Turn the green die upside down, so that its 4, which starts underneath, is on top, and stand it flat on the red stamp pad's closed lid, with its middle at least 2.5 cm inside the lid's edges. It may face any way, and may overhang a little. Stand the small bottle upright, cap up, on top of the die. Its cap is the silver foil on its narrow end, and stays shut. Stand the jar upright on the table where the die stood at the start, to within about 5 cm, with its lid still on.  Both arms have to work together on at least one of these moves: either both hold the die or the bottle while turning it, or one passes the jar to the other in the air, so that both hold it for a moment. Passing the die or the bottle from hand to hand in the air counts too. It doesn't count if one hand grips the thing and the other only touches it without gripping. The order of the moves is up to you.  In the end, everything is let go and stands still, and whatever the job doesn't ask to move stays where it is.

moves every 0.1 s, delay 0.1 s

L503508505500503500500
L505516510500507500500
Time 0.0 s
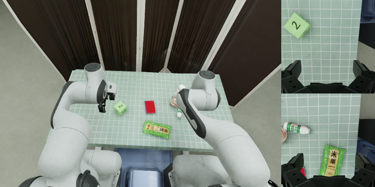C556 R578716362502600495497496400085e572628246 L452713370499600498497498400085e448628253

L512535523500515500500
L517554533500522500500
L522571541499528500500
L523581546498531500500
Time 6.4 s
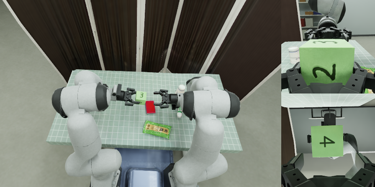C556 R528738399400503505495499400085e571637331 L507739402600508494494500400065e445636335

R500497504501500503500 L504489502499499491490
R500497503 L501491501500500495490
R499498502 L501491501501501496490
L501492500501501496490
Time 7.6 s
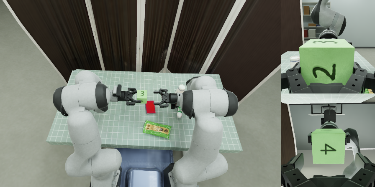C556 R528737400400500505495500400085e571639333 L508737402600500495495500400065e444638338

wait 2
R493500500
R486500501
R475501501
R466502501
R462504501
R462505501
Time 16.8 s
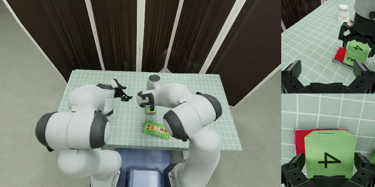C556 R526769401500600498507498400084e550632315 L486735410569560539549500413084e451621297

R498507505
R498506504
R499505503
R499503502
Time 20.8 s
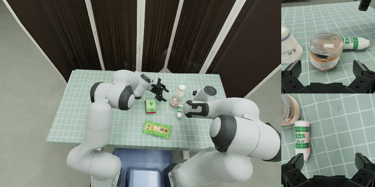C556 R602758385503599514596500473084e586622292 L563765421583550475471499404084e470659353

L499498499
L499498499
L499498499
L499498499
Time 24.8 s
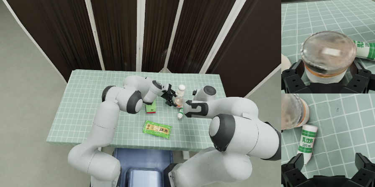C556 R602759385504599513596500473084e585622292 L584777415582550474470499405074e481670356

L500508502
L495498500
L490489499
L480466497
L469443495
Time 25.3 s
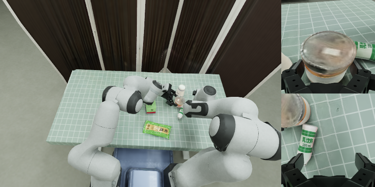C556 R602759385504599513596500472084e585622292 L584777416583550475471499404074e480668355

L452422489
L439407482
R494502502 L422413472
R488504504 L408427464498503501490
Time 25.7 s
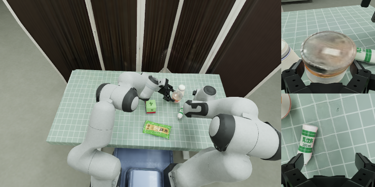C556 R602759385504599513596500472084e585622293 L573759420584550478474501403073e473658351

R476509509 L397451458498503502490
R467514514 L392469456498503502490
R465516517 L393480455499504501490
R468517519 L395483456500504500490
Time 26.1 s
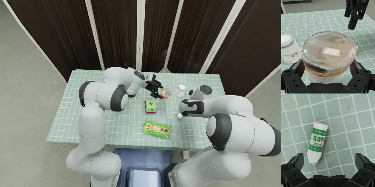C556 R594760387502599512596502473084e583622295 L548751417583551478475499403073e462645344

R478515517501500497500 L399483457500504499490
R486513515501500497500 L401481458501504499490
R496509511502500497500 L403482459501504499490
R502505509502500497500 L405483460501503499490
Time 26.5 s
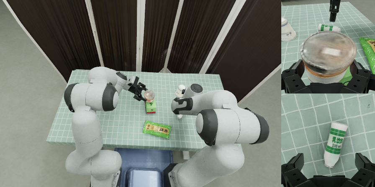C556 R584764391502599511596501473084e576623302 L513751411582552477474499404073e451638338

R505503507503500498500 L411492462500503498490
R506501506503500498500 L417501463500503498490
R505501505503500499500 L429516465500503497490
R505501504503500499500 L438527468500503497490
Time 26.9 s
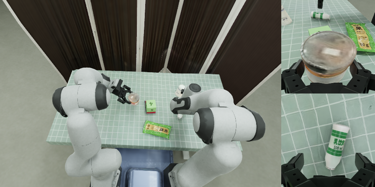C556 R584765392503599511596500473084e574623304 L489754407582553477474499403073e444637336

R505502503 L453536472500504496490
R504502501 L463540476499504496490
R503502499 L475532482499504496490
R502501498 L482523488500503496490
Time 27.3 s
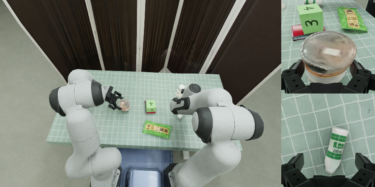C556 R585765393504599513596499473084e574624304 L472770401582552477474498404073e438642342

R501500498 L490508492501503497490
R501499498 L494497494501503498490
R500499498 L496489494501503498490
L497486494501503499490
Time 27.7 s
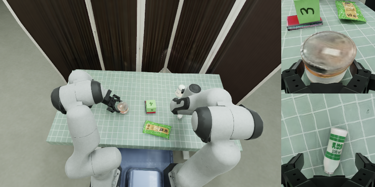C556 R586765393505599513596499473084e574624305 L470775401582551476473498404073e436647346

L497486492501502498490
L498486491
L498486491
L498487492
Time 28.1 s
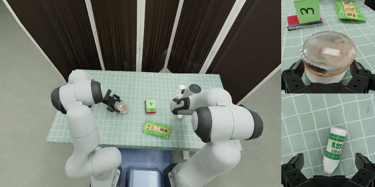C556 R586765393505599513596499473084e574624305 L470774401582551475472499404073e436646346

L499489493
L500493494
L501496495
L501499497
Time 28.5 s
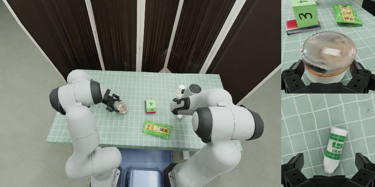C556 R585765393504599513596500473084e574624304 L469771399583550475471500404073e436645344

hold
L500502501
L500502502
L500502502
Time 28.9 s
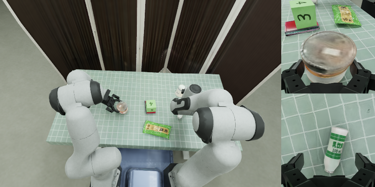C556 R586765392504599514596500473084e574624304 L470771399583550475471500404073e436644344

L500502502
L500502502
L500502502
L500502502
L500502502
L500502502
L500502502
L500502502
L500502502
R502505499499505500500 L500502502
R504510498499510500500 L500502502
R506520497499517500491 L500506502
R508529497500522499491 L500510502
R508537500500520498487 L500515502
R507543503500516497493 L501517501
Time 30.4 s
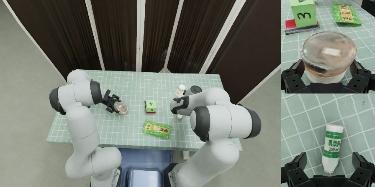C556 R587768391503599512592502460074e572625307 L469773399583550475471499404073e436645344

R505542505500510497491 L501517502
R505539508500505497495 L502516502
R504527510500502497460 L502511503500500500514
R503517511500501498460 L502508503500500500511
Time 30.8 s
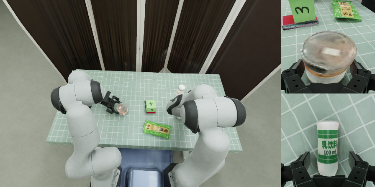C556 R588779389506599511587500451063e567629317 L469777398583550474471499404074e435648347

R501509510500501499460 L502508503500500500511
R500505510501501499460 L502507503500500500506
R499504508501500499460 L502505502
R499505507501500499464 L502503502
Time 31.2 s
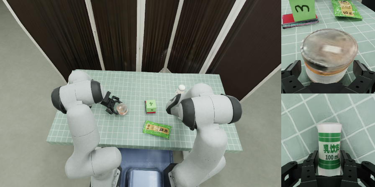C556 R589781390507599511587500451035e566630320 L469778399583550474471499404085e435649348

R500505506501500499464 L502501502
R500505504500500499464 L502500501
R501504502
R501504501
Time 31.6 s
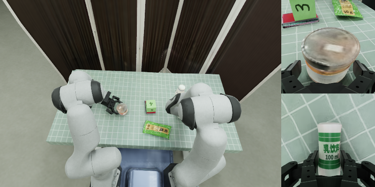C556 R589781392507599512587500450035e566631320 L469779399583550474471499404085e435649348

R501504500
R501504500
R501504500
R501504499
R500504499
R500504499
R500504499
R500504499
R500504499
R500504499
R497497499496502503490 L492499502
R493489499493504506490 L484497504
R483466500486508515490 L470490508
R473443500481511522490 L458482511
R463422501477514528490 L452464511
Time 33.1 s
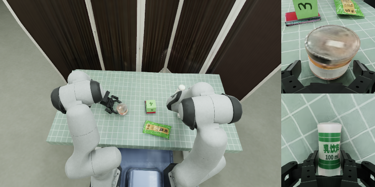C556 R586777393497600501584503446035e568629318 L464777401583551477473500404085e433649347

R459408502476515531490 L450448511
R456413501474517532490 L459440508
R453425501472517533490 L468438505498502501500
R448445502471517532490 L480448501497502501500
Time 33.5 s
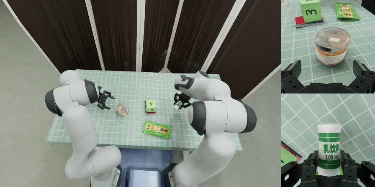C556 R574756395466593484573515434035e573626312 L452766406584550478473502404085e430647344

R445462504470516531490 L487459497496502501500
R441480507469515530490 L493474494496502501500
R438491509468514530490 L495485493496502501500
R436499510467514531490 L496492493496502501500
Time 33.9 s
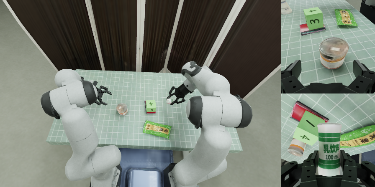C556 R556743396433568472554520418035e573630320 L449756408584550478473503404085e430643340

R436502511467514531490 L497494492496502501500
R442505510470512528490 L497494492496502501500
R448505509473510525490 L497494492496502501500
R461504507479507519490 L497494494496501501500
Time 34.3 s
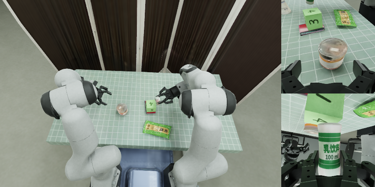C556 R535746400411534470536511407035e571641336 L449755407583550477472502404085e430642340

R471501506483504514490 L497494497
R485495504489501509490 L498495499
R495489503492500505490 L499497500
R500488501495499502490
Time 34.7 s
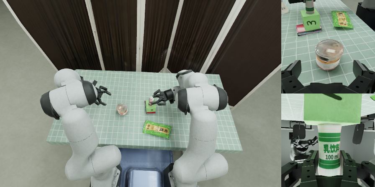C556 R526750402405515472529504404035e570650344 L448754406583550475471499404085e430642339

R502488500495499500490
R501488499495498500490
R501488498495498500490
R501490498496498500490
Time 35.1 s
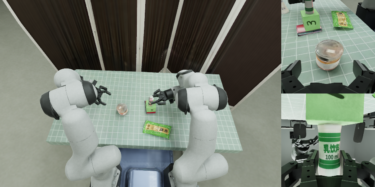C556 R526749403405514472529502404035e571650344 L448753406583550475471499404085e430642339

R502493497
R503496496
R503498496
R502499496
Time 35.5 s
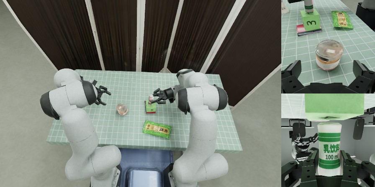C556 R526748403405513471529499404035e571650344 L448753406583550475471499404085e430642339

R502499497
R501499498
hold
hold
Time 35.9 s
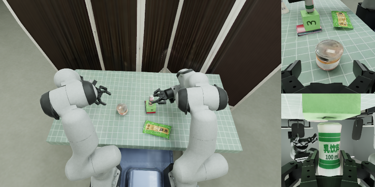C556 R526748402406514470530499405035e571650344 L448753406583550475471499404085e430642339

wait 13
R500504502
R500508503
R500512503
R500516504
R500516504501501500540
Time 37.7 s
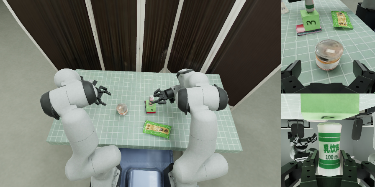C556 R526748402406514470530499405035e571650344 L448754405583550475471499404085e430642339

R500515505501501500540
R500512506502501501540
R500511506502501501540
R500510506502501501531
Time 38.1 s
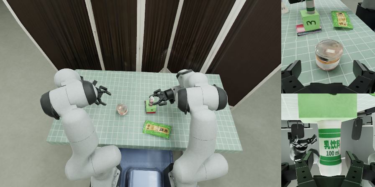C556 R526749401406514470530498405062e571651345 L448754405583550475471499404085e430642339

R500510506502501501522
R500510507502501501513
R500507507
R499504506
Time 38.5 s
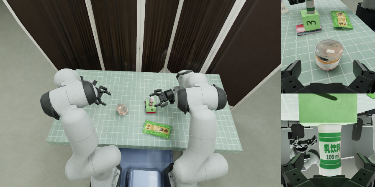C556 R527751402406514470530499405084e571652345 L448754405583550475471499404085e430642339

R499501505
R499499503
R499499501
hold
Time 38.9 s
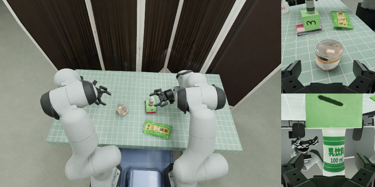C556 R526752403405513471530500405084e571653346 L448754405583550475471499404085e430642339

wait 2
R507493501
R515486504
R527467508
R537450509
R537436506
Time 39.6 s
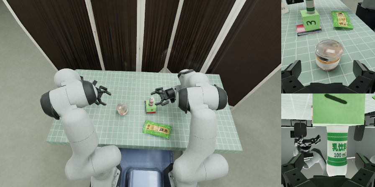C556 R531748406405513473528502404084e574651345 L448754405583550475471499404085e430642339

R533431502498497498500
R523441497497497498500
R515453494497497498500
R507472491497497498500
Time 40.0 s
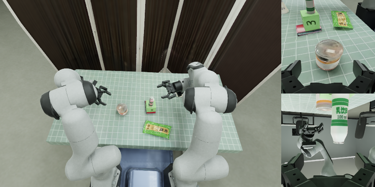C556 R540730410404514474527503404084e577646340 L448754405583550475471499404085e430642339

R504485489496496499500
R503493488496496499500
R503496488496497499500
R503496489496497499500
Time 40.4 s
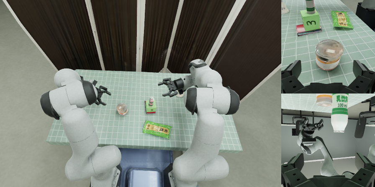C556 R540728410405514473527503404084e578644338 L448754405583550475471499404085e430642339

R503496489496497499500
R502496491497497499500
R502497494
R501497497
